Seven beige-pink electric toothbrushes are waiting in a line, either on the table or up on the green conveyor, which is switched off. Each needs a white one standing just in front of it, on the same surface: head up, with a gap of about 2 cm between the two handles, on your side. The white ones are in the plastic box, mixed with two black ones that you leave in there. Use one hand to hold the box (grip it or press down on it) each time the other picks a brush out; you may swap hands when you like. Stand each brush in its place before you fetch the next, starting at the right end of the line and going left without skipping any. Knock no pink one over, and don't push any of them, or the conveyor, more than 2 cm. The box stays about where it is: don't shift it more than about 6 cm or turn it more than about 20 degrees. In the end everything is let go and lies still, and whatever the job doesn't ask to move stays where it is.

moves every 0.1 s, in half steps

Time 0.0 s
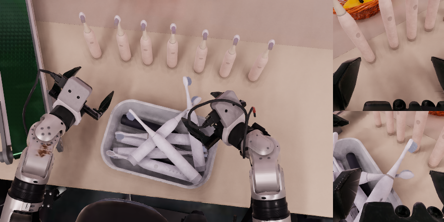C574 R509716316435544562573511567082e542699242 L456717330544540580582519446082e425704250

R502496500495496497500 L500498498502510500500
R504490497489494494500 L502496498504518497500
R503482493478488489500 L498494484506528497500
R502478488469482485500 L493494471508536497500
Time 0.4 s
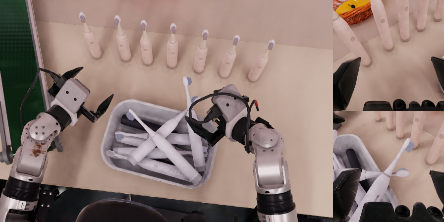C574 R511713316436553556571511570082e544696246 L456717328554538575574520436082e422703249

R499474480465478483500 L494490446510538500483
R502480473461480482500 L496488432512538502483
R503492477472490488500 L498486450510524500491
R500496476474492490493 L505482451512522502480
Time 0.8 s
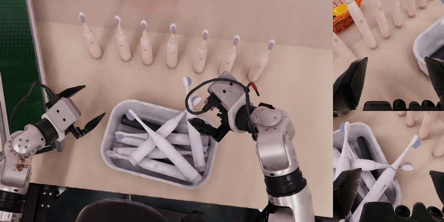C574 R511709313438568539565516574080e548686254 L456717318568536564560524424061e417700242

R498494474476490490493 L507488438511522504481
R500486476476488488500 L507492430511522504490
R500494472474490488493 L514490431513522506480
R499496468474490486493 L519494428514524510481
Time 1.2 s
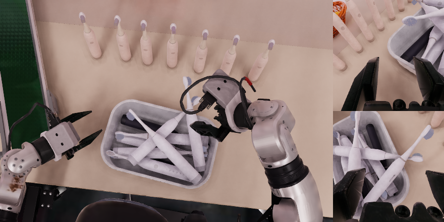C574 R511707309442577525561521577070e549679258 L458717305575535557549529418033e415699234

R497498468476490486500 L520498432514522510490
R496502462471490482492 L526504433514524514480
R493506457466488479493 L530512433517528518481
R497506468476494486500 L525510452510520513491
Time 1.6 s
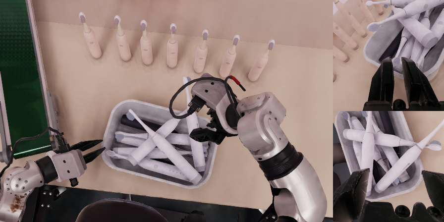C574 R510708303450586508557526578062e548673262 L462718294579537548533540415009e415696227

R495512466475494484493 L517510469508516511500
R490514461471492480493 L516512475506514513500
R484516460468490477489 L509512480504510510500
R486520464470494478492 L504508487501504506500
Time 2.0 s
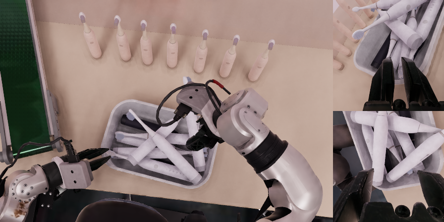C574 R507710296462592490555531578050e544669267 L465719290581539544524546414009e415696226

R491518471475498482500e477472522 L499504494
R493514479477498483493e475470522 L499504496
R491512481478498487493 L497506496
R492514487482500489500 L497506496
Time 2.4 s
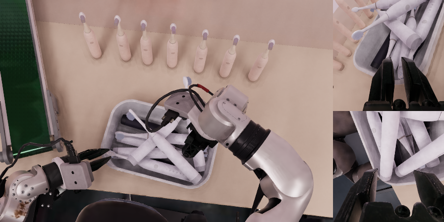C574 R506714292472593477556535575042e540665271 L465719290581540544524546415009e415696226

R495510491484500490500 L497504496
R495504495489500492500
R495502497489500492500
R493504497489500492500e474476514
